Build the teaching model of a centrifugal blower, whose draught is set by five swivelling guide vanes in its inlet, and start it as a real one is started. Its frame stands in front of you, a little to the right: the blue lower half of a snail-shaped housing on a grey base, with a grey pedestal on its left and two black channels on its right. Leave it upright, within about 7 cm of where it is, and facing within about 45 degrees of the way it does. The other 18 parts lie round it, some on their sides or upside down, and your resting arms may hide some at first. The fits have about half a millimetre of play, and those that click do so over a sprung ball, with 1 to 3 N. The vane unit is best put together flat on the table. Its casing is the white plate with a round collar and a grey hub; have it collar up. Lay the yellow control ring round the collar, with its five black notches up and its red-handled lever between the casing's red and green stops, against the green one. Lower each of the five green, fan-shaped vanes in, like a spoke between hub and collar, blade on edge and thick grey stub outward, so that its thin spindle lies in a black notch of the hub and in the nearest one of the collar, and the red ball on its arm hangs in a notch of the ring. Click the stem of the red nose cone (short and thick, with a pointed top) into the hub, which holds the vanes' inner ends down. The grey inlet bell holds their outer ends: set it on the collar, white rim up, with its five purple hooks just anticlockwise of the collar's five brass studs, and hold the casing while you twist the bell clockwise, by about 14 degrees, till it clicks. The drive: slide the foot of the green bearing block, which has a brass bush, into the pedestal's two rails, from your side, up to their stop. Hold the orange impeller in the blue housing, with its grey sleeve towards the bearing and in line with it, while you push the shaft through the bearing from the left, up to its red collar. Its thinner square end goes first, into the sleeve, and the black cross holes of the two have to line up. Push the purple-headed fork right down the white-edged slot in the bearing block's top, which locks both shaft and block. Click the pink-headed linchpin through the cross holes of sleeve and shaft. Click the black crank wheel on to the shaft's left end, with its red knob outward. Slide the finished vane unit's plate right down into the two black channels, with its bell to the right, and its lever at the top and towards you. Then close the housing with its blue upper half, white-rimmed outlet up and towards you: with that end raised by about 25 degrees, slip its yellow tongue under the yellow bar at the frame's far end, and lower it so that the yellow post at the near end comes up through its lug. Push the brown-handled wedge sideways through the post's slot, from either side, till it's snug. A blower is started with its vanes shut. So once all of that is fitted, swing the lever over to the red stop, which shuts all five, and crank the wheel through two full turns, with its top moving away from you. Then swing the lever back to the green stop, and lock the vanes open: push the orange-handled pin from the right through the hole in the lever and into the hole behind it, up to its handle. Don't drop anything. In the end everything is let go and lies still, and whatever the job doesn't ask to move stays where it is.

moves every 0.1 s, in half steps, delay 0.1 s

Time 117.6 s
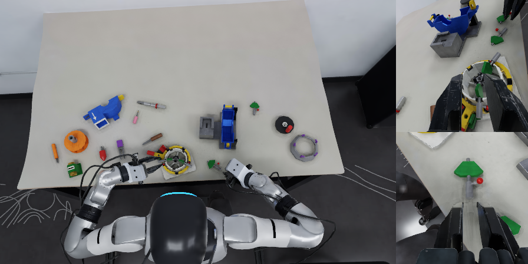C570 R521756307438568539553500585025e571703255 L467734309584536541525542413020e414716247

R487520512500500500510
R496518505
R496514505
R494514505
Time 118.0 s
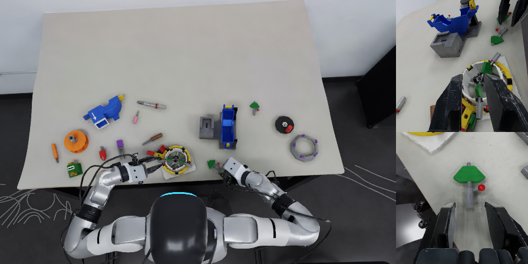C570 R520759308438568539553500585030e570706256 L467734309584536541525542413020e414716247

R490514507
R492514506
R491514509
R495510506
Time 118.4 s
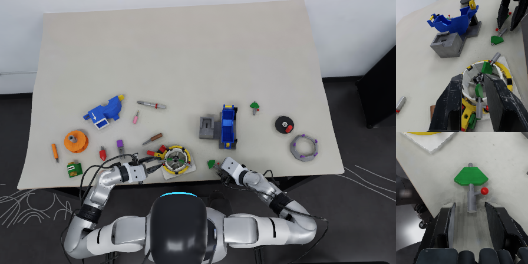C570 R518760309438568538553501585030e570708257 L467734309584536541525542413020e414716247

R498508504
hold
hold
hold
